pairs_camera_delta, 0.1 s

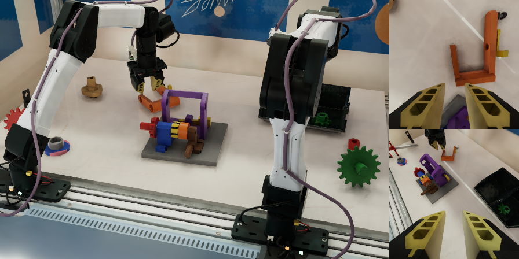R 191 -113 1210, -45 32 83, 79 -29 54, 27. L -141 -122 1513, -3 77 64, 90 -25 35, 31. Camera 756, 0 -85 -52

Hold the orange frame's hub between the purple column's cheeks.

R: position x=+11 y=-1 z=-13 rotation rx=-1.0 ry=+4.3 rz=-0.3 grip=+1 | L: position x=+0 y=+5 z=+3 rotation rx=+0.9 ry=-6.8 rz=+0.5 grip=+1
